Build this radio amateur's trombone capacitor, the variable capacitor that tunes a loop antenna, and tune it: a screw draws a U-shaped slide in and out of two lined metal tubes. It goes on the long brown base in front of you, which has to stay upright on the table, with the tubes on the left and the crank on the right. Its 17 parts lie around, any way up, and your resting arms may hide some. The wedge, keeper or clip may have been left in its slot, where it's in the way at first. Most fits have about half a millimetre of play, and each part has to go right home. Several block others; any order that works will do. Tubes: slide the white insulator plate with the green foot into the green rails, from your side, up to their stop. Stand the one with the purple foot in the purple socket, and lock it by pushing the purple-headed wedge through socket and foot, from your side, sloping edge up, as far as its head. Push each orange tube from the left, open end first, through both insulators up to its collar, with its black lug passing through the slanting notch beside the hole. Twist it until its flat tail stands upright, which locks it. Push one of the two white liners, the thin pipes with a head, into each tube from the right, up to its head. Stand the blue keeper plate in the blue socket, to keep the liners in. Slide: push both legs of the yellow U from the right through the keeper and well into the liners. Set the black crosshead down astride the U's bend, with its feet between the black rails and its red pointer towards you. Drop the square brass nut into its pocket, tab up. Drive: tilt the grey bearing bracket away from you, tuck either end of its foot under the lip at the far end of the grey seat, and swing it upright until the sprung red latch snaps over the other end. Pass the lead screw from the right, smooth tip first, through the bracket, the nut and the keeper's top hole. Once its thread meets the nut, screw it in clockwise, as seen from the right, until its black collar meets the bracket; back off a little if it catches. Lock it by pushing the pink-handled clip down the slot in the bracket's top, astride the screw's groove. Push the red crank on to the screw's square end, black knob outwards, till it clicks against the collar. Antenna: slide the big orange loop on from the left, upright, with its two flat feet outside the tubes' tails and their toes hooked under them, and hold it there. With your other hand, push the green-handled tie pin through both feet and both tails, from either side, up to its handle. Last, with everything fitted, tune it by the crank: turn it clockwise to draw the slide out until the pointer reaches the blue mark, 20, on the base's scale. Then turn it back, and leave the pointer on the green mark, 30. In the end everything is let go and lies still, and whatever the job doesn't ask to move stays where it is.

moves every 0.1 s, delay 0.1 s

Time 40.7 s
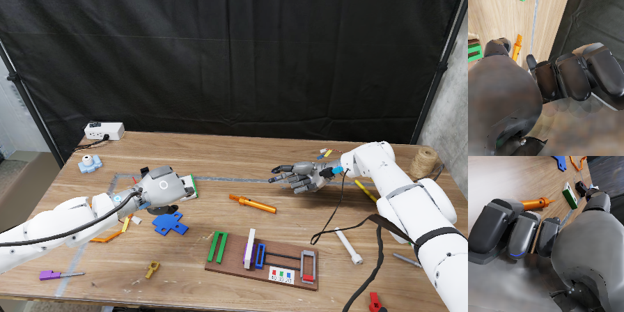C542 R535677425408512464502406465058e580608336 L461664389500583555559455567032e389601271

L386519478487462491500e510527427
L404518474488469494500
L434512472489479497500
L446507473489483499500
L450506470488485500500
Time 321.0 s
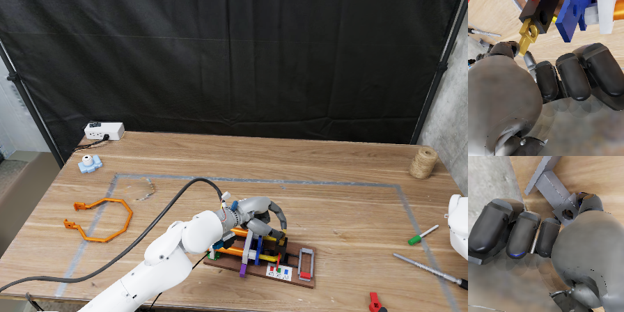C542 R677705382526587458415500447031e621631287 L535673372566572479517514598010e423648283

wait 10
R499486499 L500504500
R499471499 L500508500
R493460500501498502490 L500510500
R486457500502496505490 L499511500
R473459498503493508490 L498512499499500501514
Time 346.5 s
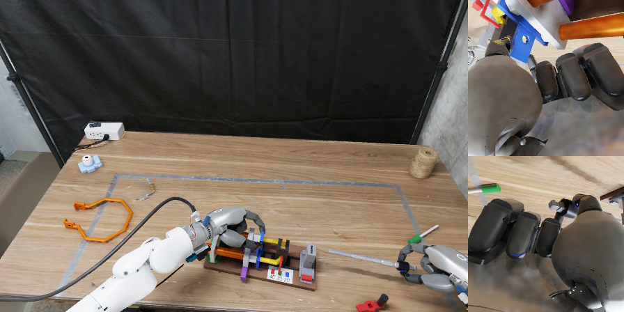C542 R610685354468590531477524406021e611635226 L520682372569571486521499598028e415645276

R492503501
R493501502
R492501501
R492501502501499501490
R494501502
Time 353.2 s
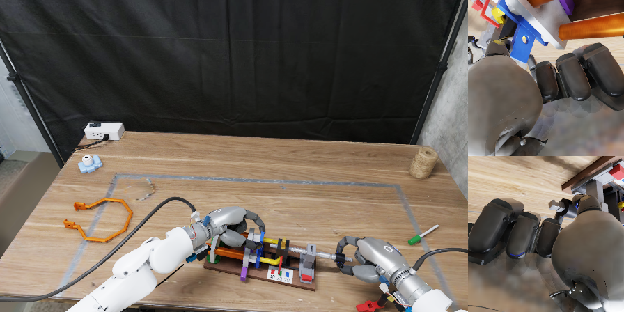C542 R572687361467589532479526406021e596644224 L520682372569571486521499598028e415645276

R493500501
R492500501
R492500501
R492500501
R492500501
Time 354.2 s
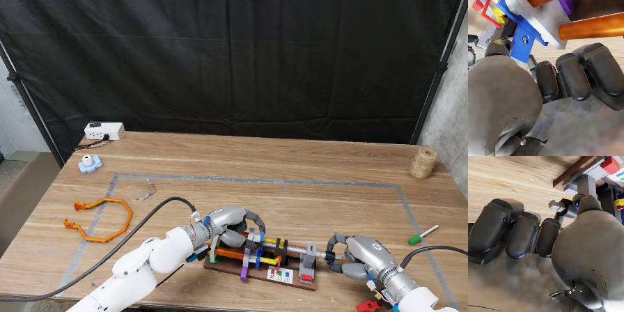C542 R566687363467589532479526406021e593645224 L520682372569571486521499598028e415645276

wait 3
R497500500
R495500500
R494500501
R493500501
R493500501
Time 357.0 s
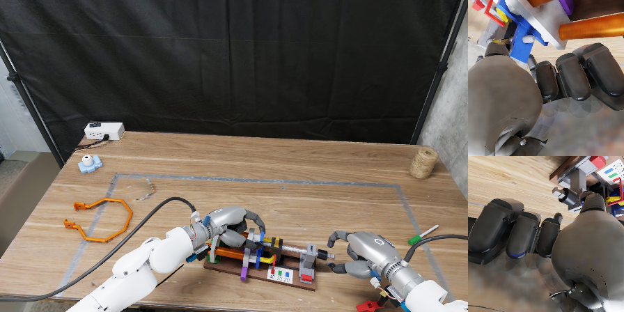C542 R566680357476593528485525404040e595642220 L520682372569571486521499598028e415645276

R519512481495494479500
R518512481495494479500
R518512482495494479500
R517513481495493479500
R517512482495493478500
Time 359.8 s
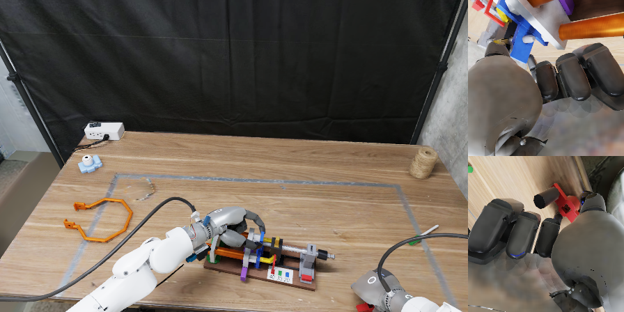C542 R590704337549587510519500402040e610630218 L520682372569571486521499598028e415645276

R501503501500500500489
R500501501500500500489
R500501500500500500495
hold
hold
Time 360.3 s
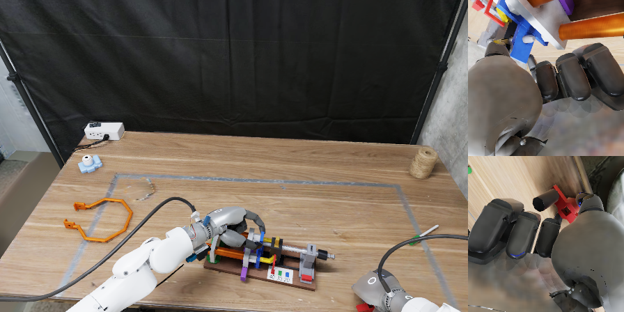C542 R590705337549587510519500402031e610631218 L520682372569571486521499598028e415645276

hold
R500500500500500499485
R500500500500500500485
R499500500500500500495
R499500500500500500495
R500500501500500500495
R500500501500500500480
hold
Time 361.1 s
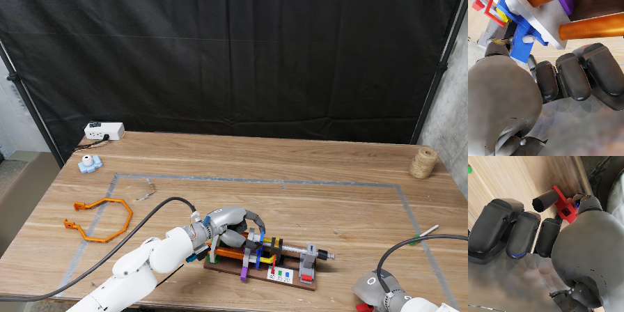C542 R590705337549587510520500402023e610630218 L520682372569571486521499598028e415645276

hold
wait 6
R500486499
R501472499501500501490
R507469496506497505490
R514476491509495508490
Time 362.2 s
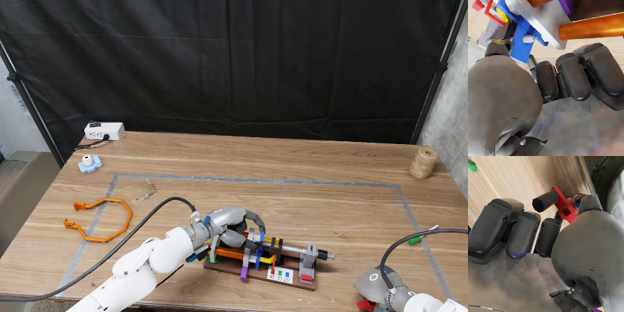C542 R589697338545588514522504402023e611627215 L520682372569571486521499598028e415645276

R522487483511494509490
R525493481512494510490
R523497483510495516490
R519497489508495520490
R513496499505498520490
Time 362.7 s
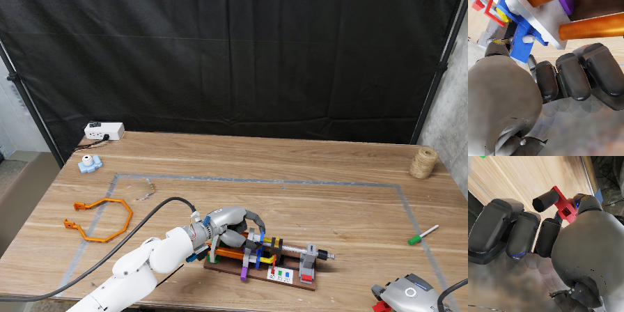C542 R595691331518591537528532409023e611617207 L520682372569571486521499598028e415645276

R506497506503499519490
R499496512502499518490
R496497512500500517490
R492496514499500518490
R489496516498500520490
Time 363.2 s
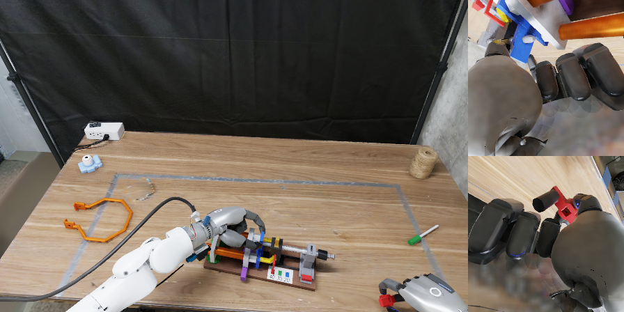C542 R594689336487591540516541410023e617620215 L520682372569571486521499598028e415645276

R488497519497501521490
R486497521497501522490
R484497521496501522490
R484497521496501522490
R483498521496500522490
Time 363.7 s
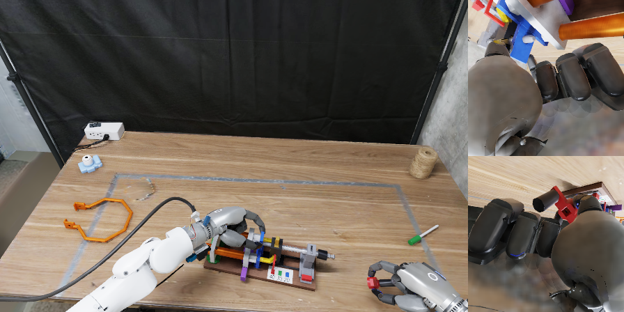C542 R589686345457582537499541409023e620626227 L520682372569571486521499598028e415645276

R483499521496500523490
R483499521496501522490
R483499520495501521490
R484499518496500518490
R485501516497500516490
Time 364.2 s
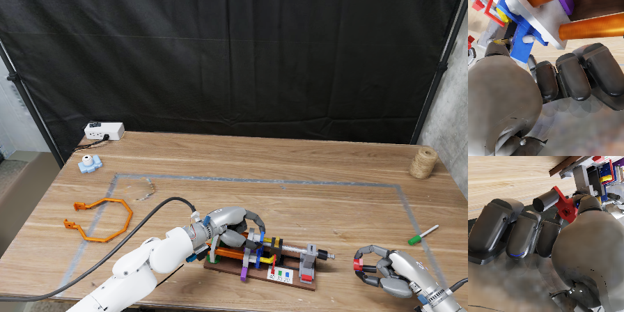C542 R581684356427560534482530406023e618637244 L520682372569571486521499598028e415645276

R482508514498501514490
R478516514498501513490
R484512509498500508490e489512519
R494504505499500503490e498502509
R501498502
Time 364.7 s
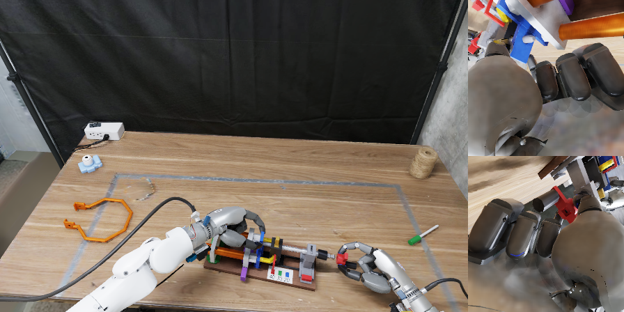C542 R574688361418548532477524406023e613644253 L520682372569571486521499598028e415645276

hold
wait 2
R498499500501500500490
R495499500502499500490
R496499500
R499498501
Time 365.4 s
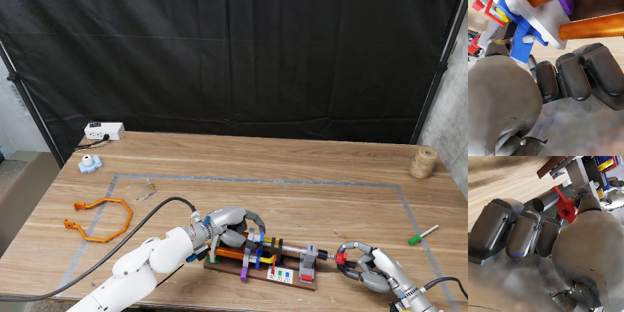C542 R573688361418548532478526406023e613644254 L520682372569571486521499598028e415645276

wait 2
R498500500
R496500500
R494499501
R494499501
R494500500
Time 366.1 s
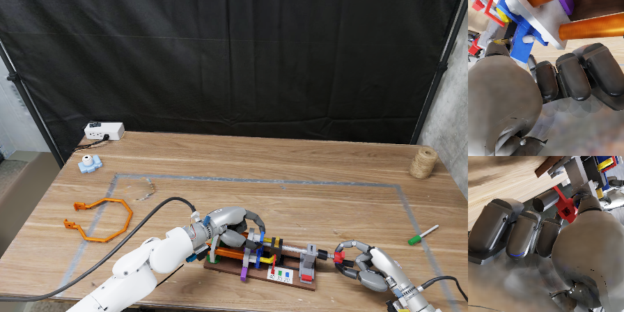C542 R572688361418547532478526406023e612644254 L520682372569571486521499598028e415645276

R495500501
R497500501
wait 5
R499500500
R497500500
R496500500
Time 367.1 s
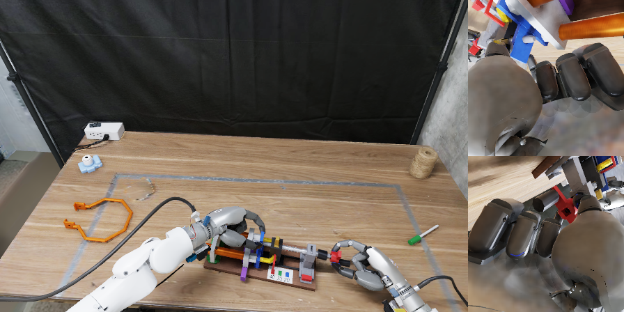C542 R570688362418547533477526406023e612645253 L520682372569571486521499598028e415645276

R496500500
R495500500
R495500500
R494500500
R494500500
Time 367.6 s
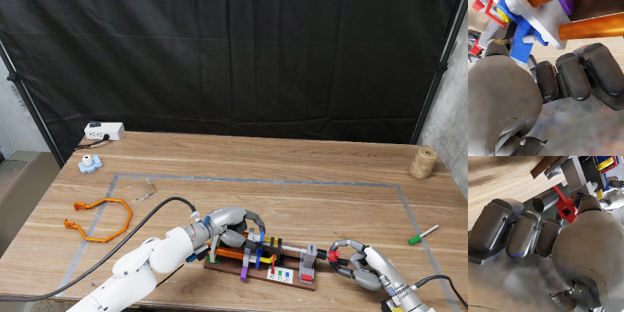C542 R569688362418547533477526406023e611645253 L520682372569571486521499598028e415645276

R493500499
R492500499
R493500499e503498501
R494500498e503498502
R494500498
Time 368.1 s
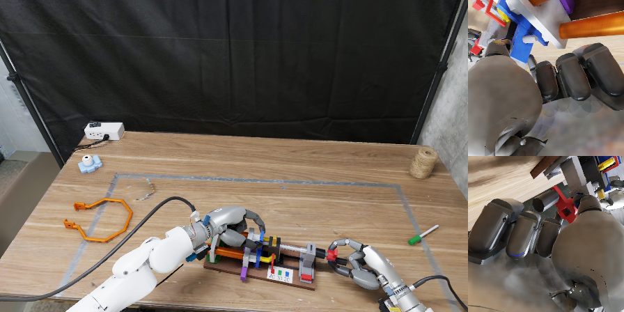C542 R568688363419547534476526407023e611645252 L520682373569571486521499598028e415645276

R494500498
R494500498
R494500498
R494500498
R494500498
R496500498
R497500497
R497500497
R496499498
R495500498
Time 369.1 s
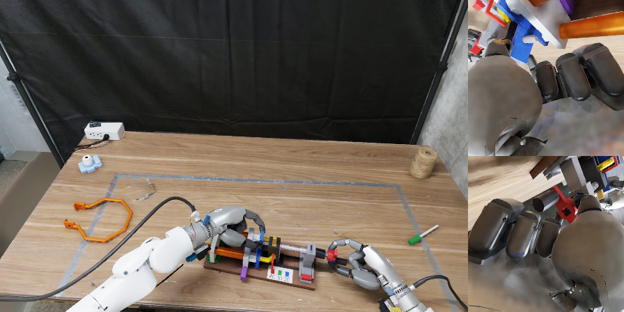C542 R568688363419547534476526406023e612644253 L520682372569571486521499598028e415645276

R495500497
R495500497
R495501497
R495502499
R495502500
R495501500
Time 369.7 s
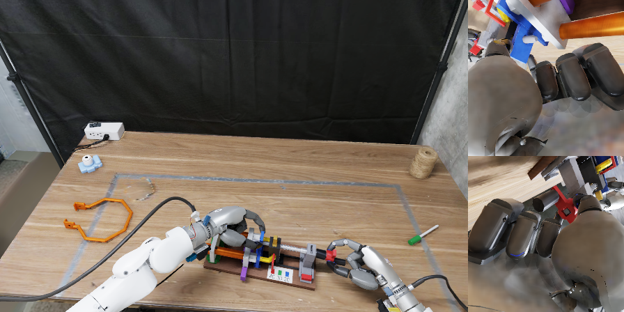C542 R567688363418547533477526406023e612645253 L520682372569571486521499598028e415645276

R495500500
R494500499
R494500498
R495500498
R495500498
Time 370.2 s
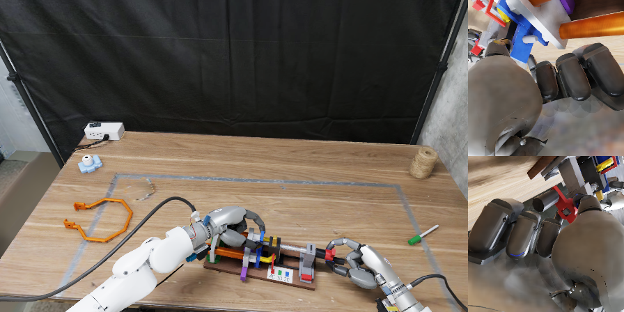C542 R567688363419547534476526406023e612645252 L520682372569571486521499598028e415645276

R496500498
R496500498
R500500500500500500490
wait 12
R500500500500500500514
R500500499
R499500499500500500520
R500501499500500500509
R502501499500500500507
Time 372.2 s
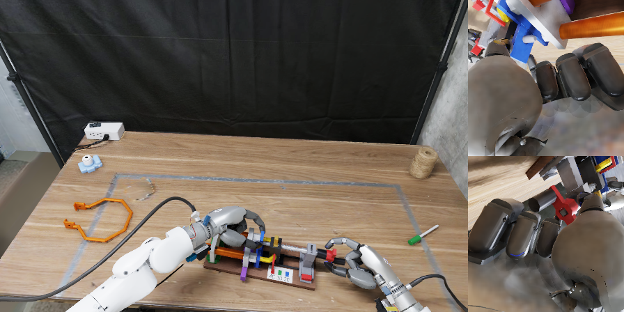C542 R566688363418547534477526406035e612645252 L520682372569571486521499598028e415645276

R503500499
R513494497
R523488493
R527492494495501493500
R524498496491501488500
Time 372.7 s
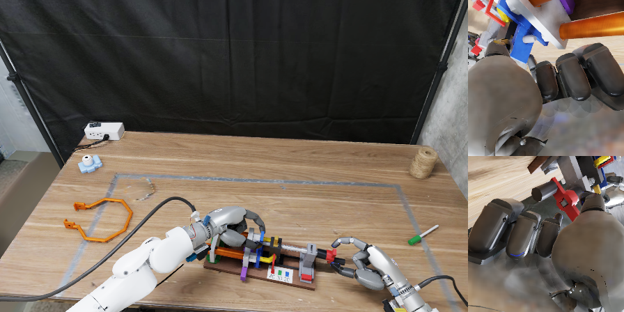C542 R571685361419548533476525406039e615641250 L520682372569571486521499598028e415645276

R517500496490500485500
R513502498489500485500
R510504500488501483500
R510505501487501482500
R509505501486500481500
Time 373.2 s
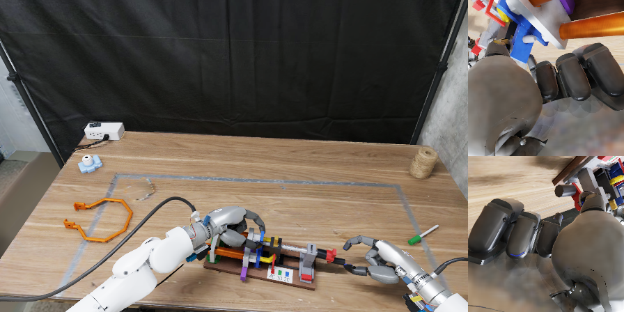C542 R579688361437575521479509403039e627625241 L520682372569571486521499598028e415645276

R510505502486500481500e520463504
R505500501493500489500
R500497500498499496500
hold
R502501500
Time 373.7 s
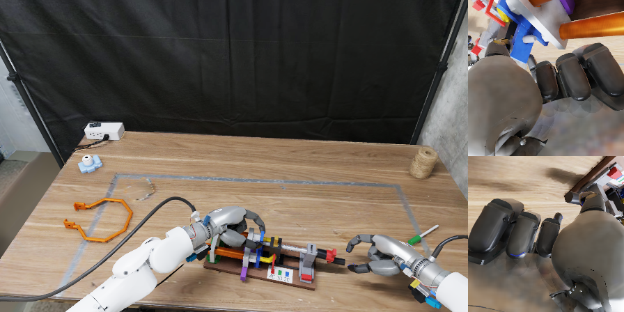C542 R581689361450586510479500402039e633615241 L520682372569571486521499598028e415645276

hold
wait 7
R495504502
R490507503
R488508503
R491504502
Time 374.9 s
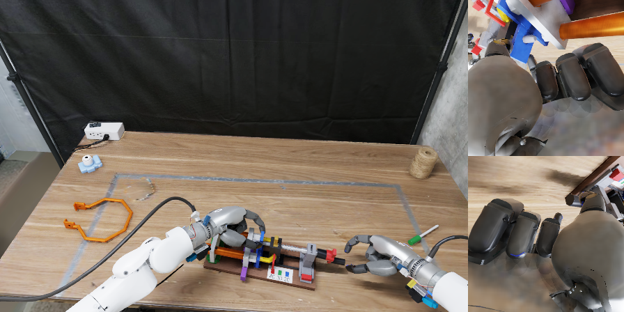C542 R579691362451586510479500402039e633616242 L520682372569571486521499598028e415645276

R493503502
R493504502
R492505501
R492504501
R492504502501501500500
